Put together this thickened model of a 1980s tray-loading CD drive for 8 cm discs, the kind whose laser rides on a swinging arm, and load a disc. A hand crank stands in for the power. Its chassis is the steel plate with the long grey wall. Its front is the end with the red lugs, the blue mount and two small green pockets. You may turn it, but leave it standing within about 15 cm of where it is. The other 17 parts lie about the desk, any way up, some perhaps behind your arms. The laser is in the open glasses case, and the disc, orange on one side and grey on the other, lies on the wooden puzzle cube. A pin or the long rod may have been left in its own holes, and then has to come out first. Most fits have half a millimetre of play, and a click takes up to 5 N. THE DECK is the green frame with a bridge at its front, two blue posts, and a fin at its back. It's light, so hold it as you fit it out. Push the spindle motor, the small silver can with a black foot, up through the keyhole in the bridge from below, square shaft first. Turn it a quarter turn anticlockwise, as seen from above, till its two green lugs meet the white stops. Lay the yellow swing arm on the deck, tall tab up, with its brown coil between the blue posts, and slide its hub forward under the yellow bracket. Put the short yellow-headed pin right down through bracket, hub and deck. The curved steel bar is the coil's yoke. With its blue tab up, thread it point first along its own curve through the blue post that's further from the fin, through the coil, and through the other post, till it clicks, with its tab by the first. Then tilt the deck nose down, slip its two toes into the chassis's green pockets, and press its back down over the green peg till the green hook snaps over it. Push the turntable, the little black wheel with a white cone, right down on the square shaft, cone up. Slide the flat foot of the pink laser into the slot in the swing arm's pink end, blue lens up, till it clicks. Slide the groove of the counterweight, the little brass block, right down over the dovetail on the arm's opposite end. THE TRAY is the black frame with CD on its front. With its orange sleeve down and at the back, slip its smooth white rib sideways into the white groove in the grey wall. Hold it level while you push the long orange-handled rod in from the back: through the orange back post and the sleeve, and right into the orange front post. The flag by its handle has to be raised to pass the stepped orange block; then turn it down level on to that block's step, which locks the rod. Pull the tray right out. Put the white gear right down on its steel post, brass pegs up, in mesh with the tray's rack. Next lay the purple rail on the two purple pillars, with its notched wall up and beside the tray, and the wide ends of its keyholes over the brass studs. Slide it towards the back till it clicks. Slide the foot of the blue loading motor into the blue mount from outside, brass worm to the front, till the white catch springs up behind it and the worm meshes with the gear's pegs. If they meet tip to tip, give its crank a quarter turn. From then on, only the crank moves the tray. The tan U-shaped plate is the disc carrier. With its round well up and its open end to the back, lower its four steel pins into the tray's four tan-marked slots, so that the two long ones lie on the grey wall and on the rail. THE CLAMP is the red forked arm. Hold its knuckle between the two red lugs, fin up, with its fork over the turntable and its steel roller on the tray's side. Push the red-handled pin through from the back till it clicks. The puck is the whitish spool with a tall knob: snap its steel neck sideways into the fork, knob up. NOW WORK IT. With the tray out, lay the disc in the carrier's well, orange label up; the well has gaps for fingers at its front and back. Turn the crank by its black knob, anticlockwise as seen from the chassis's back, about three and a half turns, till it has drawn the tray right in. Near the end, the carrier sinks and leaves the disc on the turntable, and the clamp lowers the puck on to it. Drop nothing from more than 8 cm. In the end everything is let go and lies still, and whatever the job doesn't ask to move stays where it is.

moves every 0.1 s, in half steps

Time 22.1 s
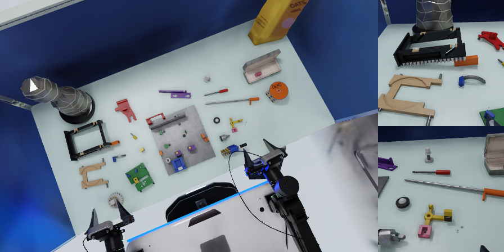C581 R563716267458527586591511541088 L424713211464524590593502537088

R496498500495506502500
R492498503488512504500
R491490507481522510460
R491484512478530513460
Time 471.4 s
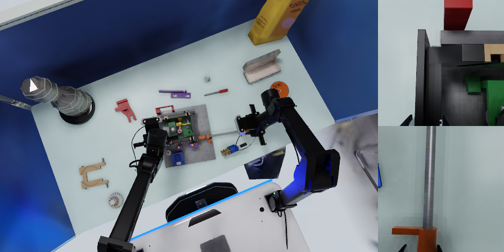C581 R560739281459588478484517597022 L468729281491583555599499516022

R503502508516500502500
R502502507508500501500
R502504507504500501478
R500504506502500501478
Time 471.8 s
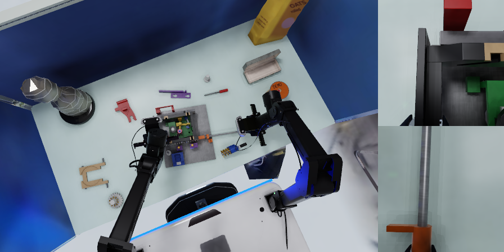C581 R560739282458589482484512598014 L468729281492583555599499516022

R502502501500498500487
R502502501500500500487
R502502501500500500487
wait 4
R496498500499500502490
R490496498497500503490
R486494497
R482494497492500503490
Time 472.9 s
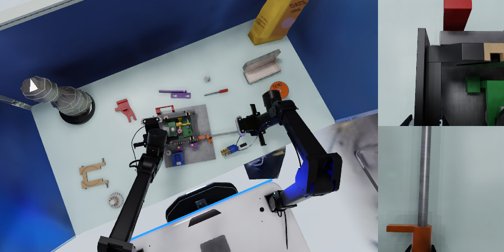C581 R560739282458589481484513598014 L468729281492583555599499516022

R478494496489500502490
R479496494489502502490
R477496493489502502490
R477496493487502501490
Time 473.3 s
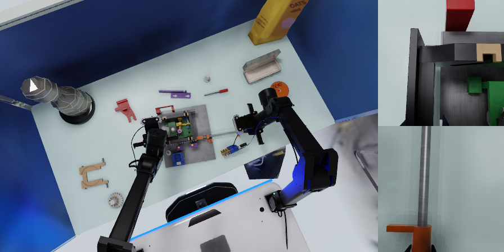C581 R557738282459588476484519597014 L467729281491583555599499517022

R477496493489502502490
R479496494489502502490
R477496493487502501490
R479496494489502502490
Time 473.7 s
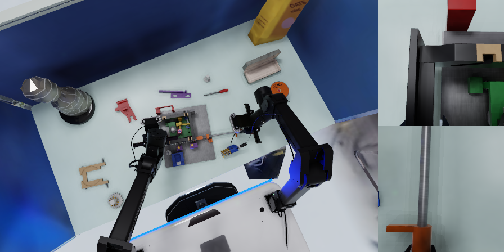C581 R555738282460587471484525596014 L467729281491583555599499517022

R479496494489502502490
R476496495487502501490
R476496495489502502490
R477494493489502502490
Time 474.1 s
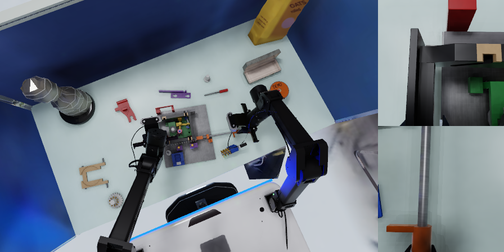C581 R552739281461585465484532594014 L467729281491583555599499517022

R477494493489502502490
R476494495489502502490
R483494495492502503490
R489496496494502504490
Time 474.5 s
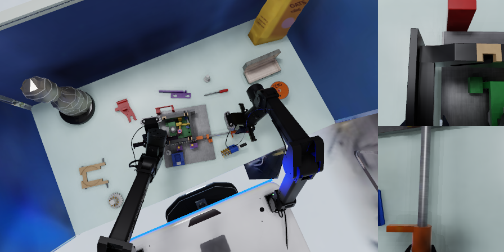C581 R550738281462584461484536592014 L467729281491583555599499517022

R491496496
R491494496
R490494498
R490494498
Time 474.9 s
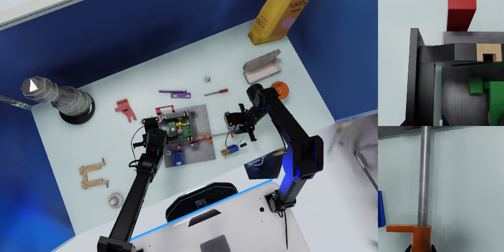C581 R550738281461583460485537592014 L467729281491583555599499517022

R492496499
R493496497
R494496500
R496496499
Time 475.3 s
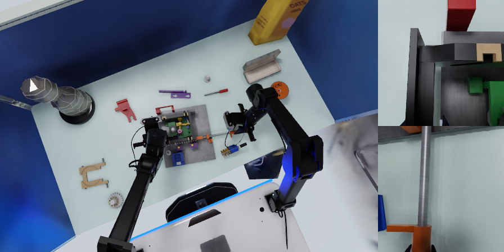C581 R549738280460582460485537592014 L467729281491583555599499517022

hold
hold
R492498499497500501490
R486498497494500500490
R483498495492500499490
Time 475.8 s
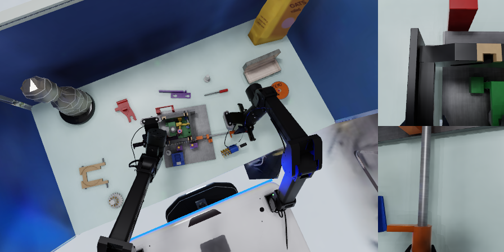C581 R549738281460582459485538591014 L467729281491583555599500517022

R483498495
R480498496493500502490 L506498500
R478498496491500501490 L508498501
R476498495491500501490 L508498501
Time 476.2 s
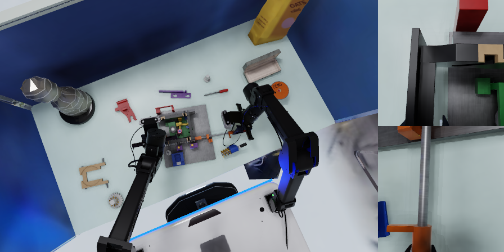C581 R548738280462581455485543589014 L466729281489583554598501518022

R472498495493500502490 L513498501
R470498495490500503490 L514498501502504494500
R469498497492500503490 L514498501502504494500
R500500500500500500490 L516498502502504494500
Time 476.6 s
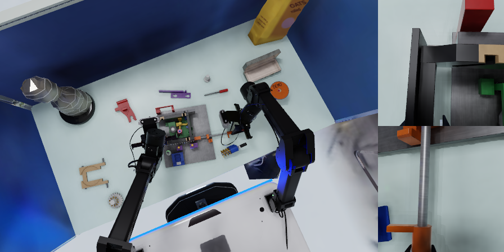C581 R546738280463579451486548587014 L465729281488583554598502519023

R500500500500500500490 L516498502502504494500
L516498502502504494500
L487500499
L479500498500494506500
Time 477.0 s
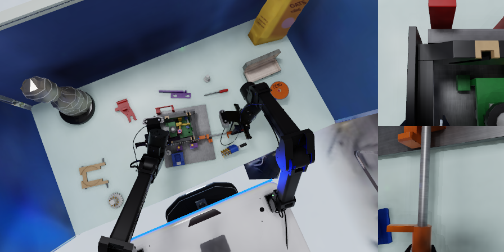C581 R546738280463579451486548587014 L470729281495583556599497514022

L481500499500494506500
L483498500500496506500
L486498499
L492498499
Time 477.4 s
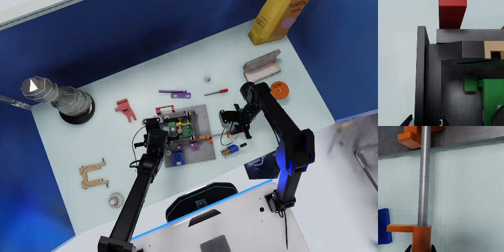C581 R546738280463579451486548587014 L468730281493583555599498516022

L496498500
L496498500
L496498500
L496498500
L496498500
R500502500498498499490
R496504499
R493504497494498500490
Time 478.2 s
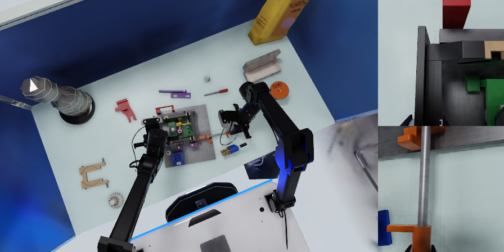C581 R545738280463578450485549586014 L468729281491583555599500516022

R491502496492500499490
R487502495492500499490
R485502494492500499490 L506500500
R485502494492500499490 L506500500
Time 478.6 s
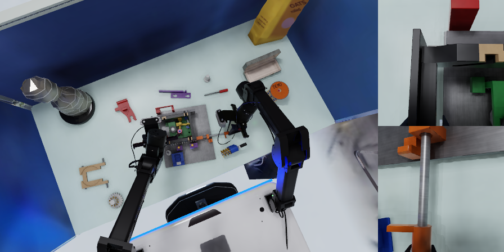C581 R543738279464576446486553584014 L467729281490583555599500517022

R487502495492500499490 L506502500
R484502496490500498490 L508502501
R483502495492500499490 L508502501
R481502495491500501490 L511502500
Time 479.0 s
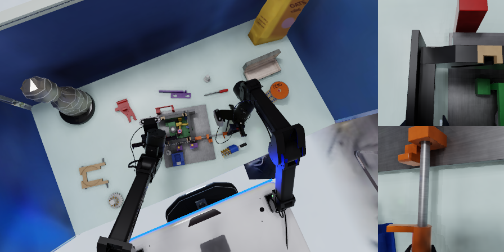C581 R542738279466574442487557581014 L465729281489583555598501518022

R478502496493500502490 L513502501
R481502495495502502490 L514500501
R483502495 L514502501
R488502498 L507502498
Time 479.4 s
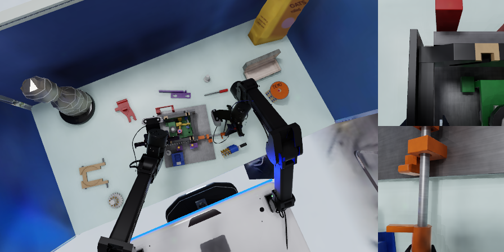C581 R540738278466573441487559580014 L469729281493583556599498515022

R496502500 L488502498
R496502500 L484502498499494504500
L486502497499496504500
L488502498
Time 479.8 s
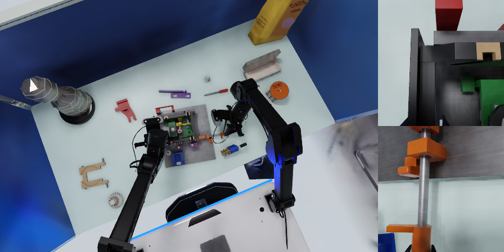C581 R539738278465572440487559579014 L469729281493583556599498515022

L492502499
L494502498
hold
R497500501
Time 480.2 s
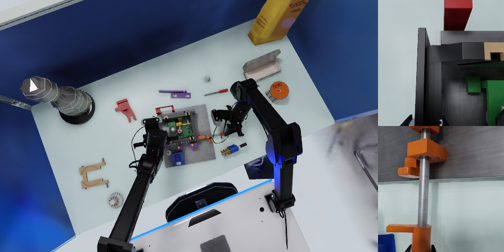C581 R539738278465572440487559579014 L468729281492583555599499516022

R496500500
R491500501496500500490
R487500499494500500490
R484500498492500499490
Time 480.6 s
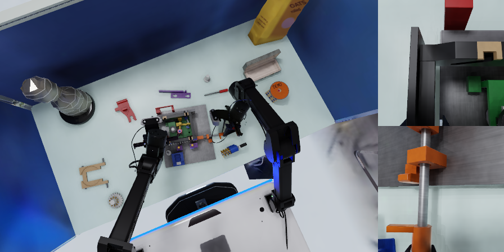C581 R538738278465570438486561578014 L467729281492583555599499516022

R484500498493500497490
R486500497494500498490
R486500499494500498490 L504498501
R486500499494500498490 L504498501
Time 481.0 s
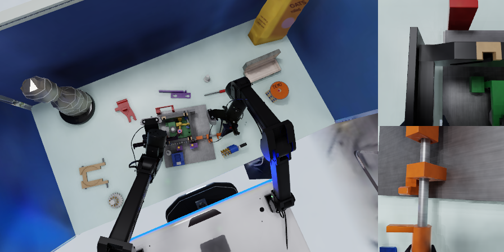C581 R535738278466568435487565575014 L467729281491583555599500517022

R488500498494500498490 L504498501
R486500497 L504500501
R486500499
R487502499
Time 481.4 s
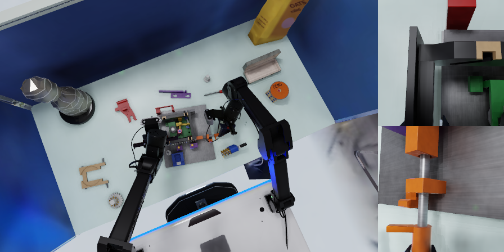C581 R533738277466567434487567573014 L467729281491583555599499516022

R494502500
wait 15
R496500499
R492500499501500503490
R488500498
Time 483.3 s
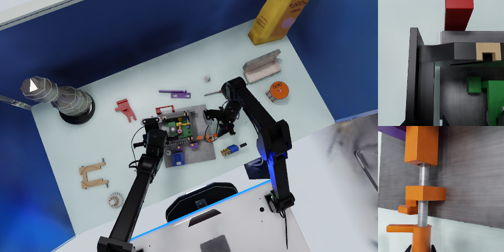C581 R532738277466567434487567573014 L467729281492583556599499516022

R484500498
R482500497
R480500496
R484500498
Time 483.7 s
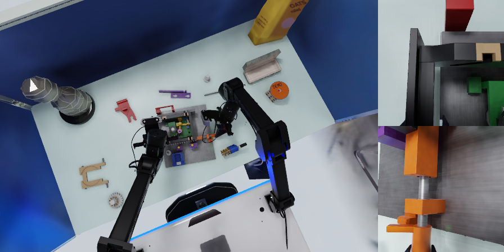C581 R529738277466567434487566574014 L467729281492583556599499516022

R484500496
R486500497
R488500498
R486498497
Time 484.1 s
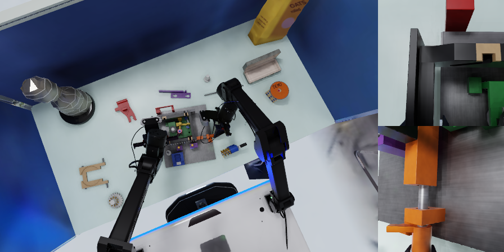C581 R528738276466567434487566574014 L467729281491583556599499516022

R486498497499502504490
R488498498
R490498498
R490498498
R490498498
R490498498
R490498498
R490498498
R490498498
R492500499507502505490
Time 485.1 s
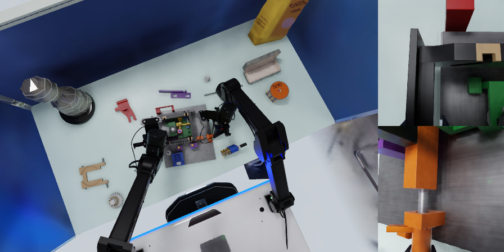C581 R527738276466568435487566574014 L467729281491583556599499516022

R494500500517502507490
R496500500523500507490
R497502501526500506490
R497502501526500504490
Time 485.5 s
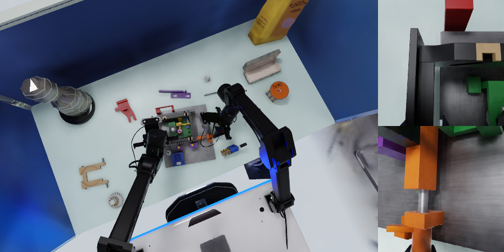C581 R527738276463575445486554583014 L467729281492583556599499516022

R499504502526498504490
R502504501525498503490
R502504501527498502490
R504504501527498502490
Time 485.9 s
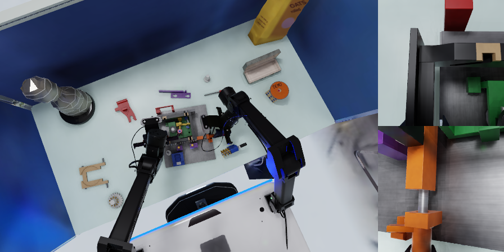C581 R527739277460581458484540590014 L467729281492583556599499516022

R504504501526498499490
R504504501526498499490
R504504501526498499490
R504504501525498501490
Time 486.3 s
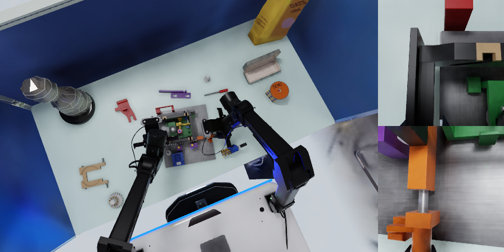C581 R527739277459586469484526595014 L467729281492583556599499516022

R504504501525498501490
R504504500528500500490
R504504501528500500490
R504504501526498499490
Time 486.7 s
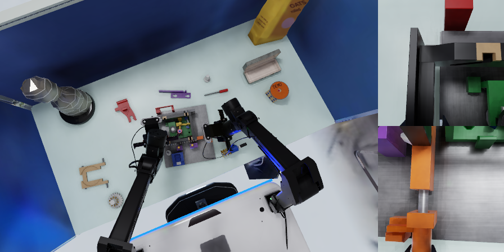C581 R527739277456589485483508598014 L467729281492583555599499516022

R504504500525498501490
R504504500525500501490
R504504500525500501490
R504504501526500499490
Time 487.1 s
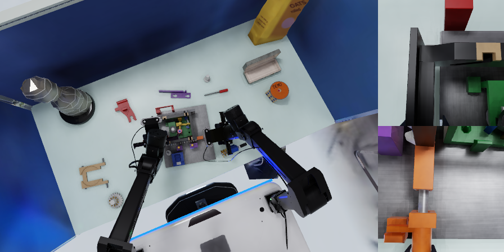C581 R527739278453588500483492598014 L467729281492583555599499516022

R500500500500500500490
R500500500500500500490
hold
hold
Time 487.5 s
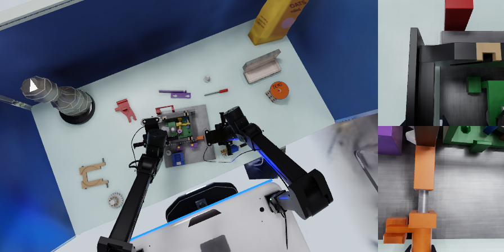C581 R527739278453588501483490598014 L467729281492583555599499516022

hold
R501500498502500501514
R501500498500500500510
R501500498500500500507
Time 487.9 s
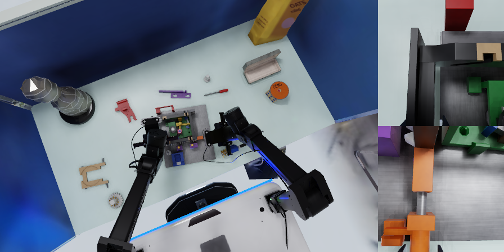C581 R526739278452588502483488598023 L467729281492583556599499516022

R503500497
R503500497
R503500497
R507492498
R510484502
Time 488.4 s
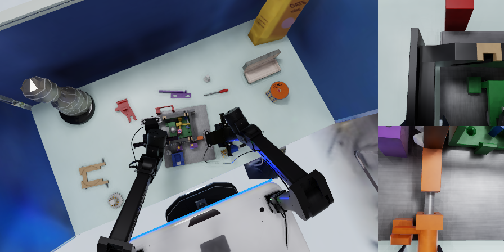C581 R527738276452588500483491598023 L467729281492583556599499516022

R519468505
R528456506
R532452506
R531454508
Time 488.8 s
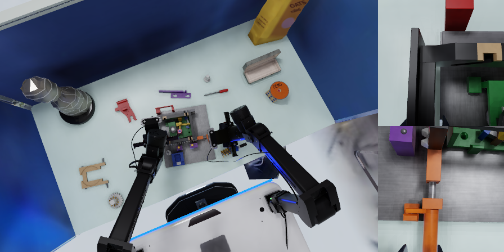C581 R530730276451587500483491598023 L467729281492583556599499516022

R523474507
R514492508
R507502509504500495500
R506502511504502495500
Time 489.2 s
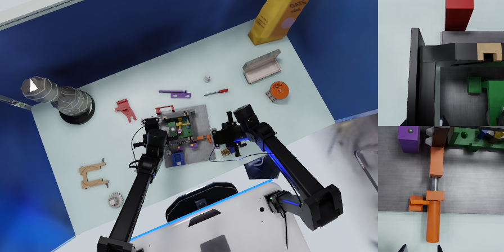C581 R532728276451587499483491598023 L467729281492583556599499516022

R506502511504502495500
R508502512504502495500
R506502511504502495500
R505502508
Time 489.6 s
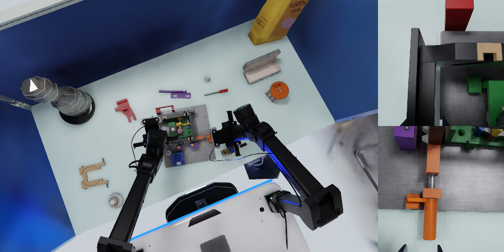C581 R532728277452588500483490598023 L467729281492583556599499516022

R503502503
hold
hold
hold
L488500498
